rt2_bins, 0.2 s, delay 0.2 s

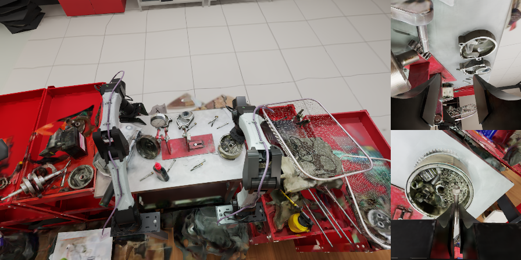R 296 -261 112, 11 -23 -97, -83 -56 4, 6. L 477 186 110, 5 -24 -97, 97 -21 10, 50. Camera -130 -44 974, 51 -2 -86, -9 -100 -3

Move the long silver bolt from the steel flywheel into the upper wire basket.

0 128 127 130 128 128 128 255 128 128 128 128 128 128 107
